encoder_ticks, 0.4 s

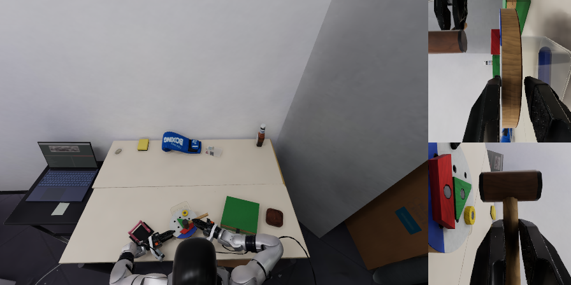R joints -60 -59 88 -30 -25 16 -19, 259 40 143, 46 89 -8, 7 5 100, 13. L joints -18 56 -33 32 84 -53 69, 237 149 63, 41 -91 -1, 0 1 -100, 20. Camera -62 -44 1023, 69 -2 -73, -3 -100 0
1364,1375,3044,1705,1762,2226,1830,13,1839,2690,1675,2415,3007,1440,2827,20

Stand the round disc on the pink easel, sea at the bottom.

1359,1373,3036,1699,1763,2226,1819,0,1836,2691,1674,2413,3001,1439,2822,0
